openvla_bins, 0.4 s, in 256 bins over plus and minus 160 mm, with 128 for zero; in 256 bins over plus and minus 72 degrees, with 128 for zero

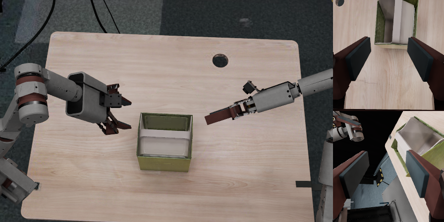R 110 16 1036, -89 31 32, 30 -12 95, 49. L -95 9 1010, 43 23 87, 1 97 -26, 49. Camera 1205, 0 -39 -92

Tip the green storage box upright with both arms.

115 147 176 141 110 125 163 128 128 128 128 128 128 162
